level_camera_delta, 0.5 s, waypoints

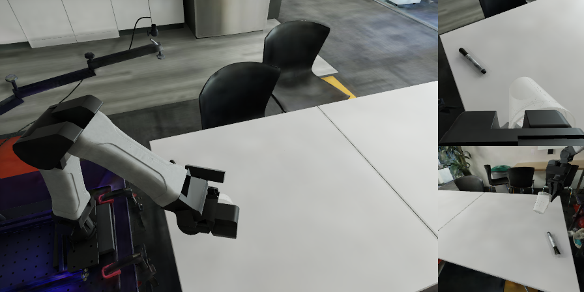R -25 660 364, 14 71 69, 98 0 -20, 6. Camera 773, 1 73 69, 100 -2 0

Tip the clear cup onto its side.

R494531548557501486497
